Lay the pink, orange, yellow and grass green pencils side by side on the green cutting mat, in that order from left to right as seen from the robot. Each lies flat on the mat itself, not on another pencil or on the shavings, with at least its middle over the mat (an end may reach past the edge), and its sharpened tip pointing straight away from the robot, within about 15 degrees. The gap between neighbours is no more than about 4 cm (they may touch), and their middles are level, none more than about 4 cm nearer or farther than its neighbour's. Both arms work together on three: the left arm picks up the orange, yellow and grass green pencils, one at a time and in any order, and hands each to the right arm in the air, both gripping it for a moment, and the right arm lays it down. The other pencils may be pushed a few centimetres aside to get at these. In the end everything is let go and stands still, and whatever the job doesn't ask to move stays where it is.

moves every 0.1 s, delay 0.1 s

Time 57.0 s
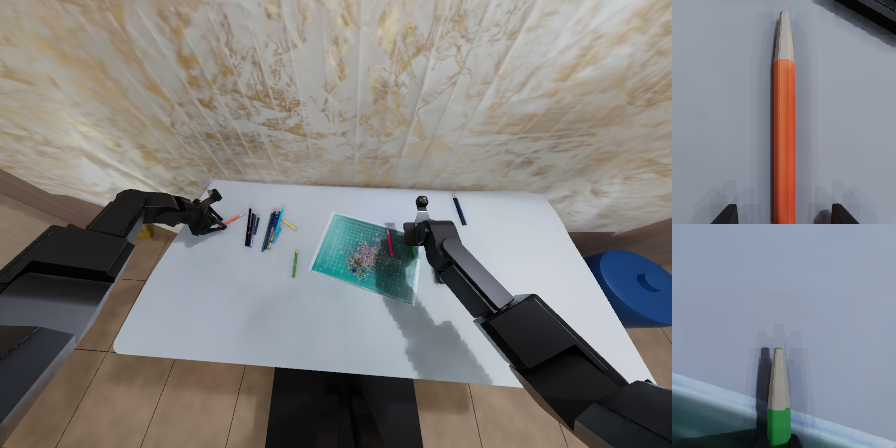C560 R560647324501591542600499499006e598597237 L402648335534591526560501420035e389570258

R500499501500500500511 L501505500
R500494501500500500509 L502505499
R500489501 L502505498
R499477502 L502505498499500500464
R499467504 L501505497499500500464
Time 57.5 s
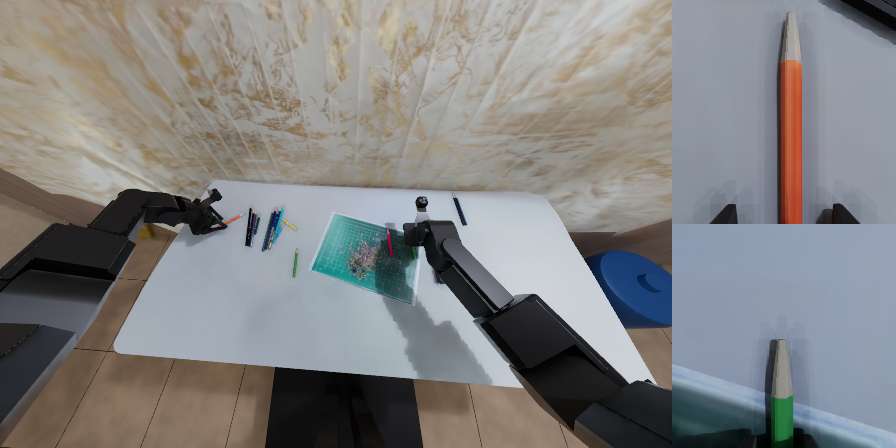C560 R559646322500592539600500499016e598597237 L402648336535590526559501419022e389570258

R494465509504499505500 L501501497499499500478
R492470513505500510500 L500493497499499500494
R487477512503501516500 L502480497499500499494
R485480514503501519500 L504470498501500498494
R481481515503501519500 L517473497499498493494
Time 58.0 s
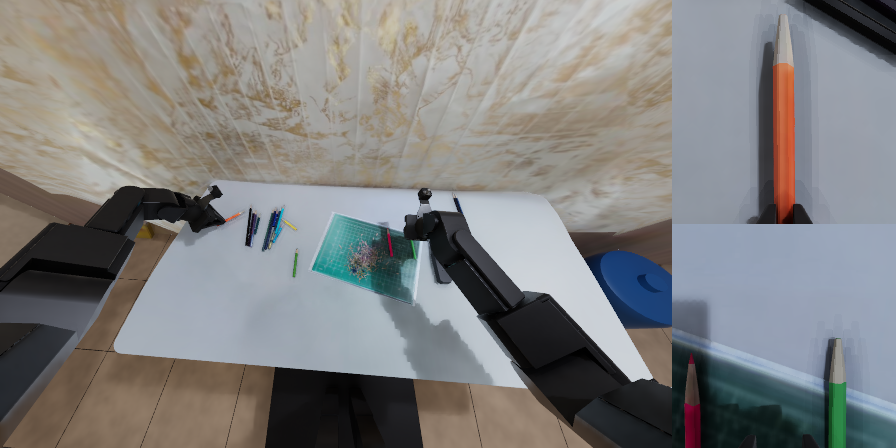C560 R551636325478589540597524500016e597598237 L405641336536590524561497421006e391572257

R481483514503501519500 L527478495496495488494
R482484514502502520520 L544486495492492483494
R486487514501502519520 L561490495490491478494
R485489514501502519513 L567493494490491477494
R485489514501502519500 L563491493490491478494
